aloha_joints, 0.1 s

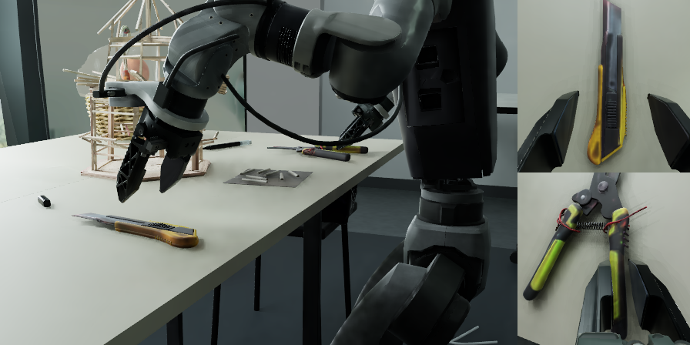R joints 20 -53 -26 -6 46 48 36, 211 -312 16, 62 27 -73, 13 -96 -24, 14. L joints -6 65 18 -7 -28 74 -41, 260 334 52, 49 -9 -87, -19 -98 -1, 59. Camera -128 922 199, 38 -91 -18, -92 -39 0
[-0.101, 1.131, 0.307, -0.115, -0.488, 1.288, -0.713, 0.71, 0.348, -0.928, -0.448, -0.104, 0.799, 0.830, 0.629, 0.16]

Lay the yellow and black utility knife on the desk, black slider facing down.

[-0.104, 1.130, 0.305, -0.117, -0.488, 1.289, -0.713, 0.72, 0.348, -0.927, -0.448, -0.105, 0.799, 0.831, 0.627, 0.00]
